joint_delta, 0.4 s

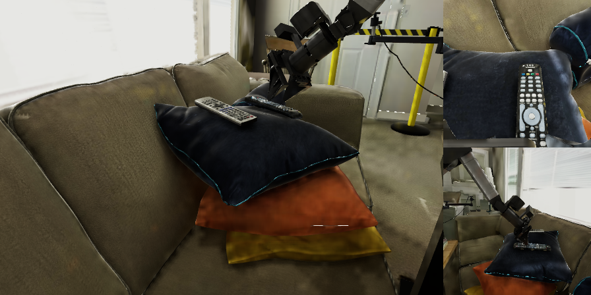R joints 3 137 79 15 9 22, 547 22 -80, 74 -12 -67, -31 -93 -18, 66. Camera 255 779 112, 49 -78 -40, -84 -54 1

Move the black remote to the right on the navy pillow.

R526335426440544524501
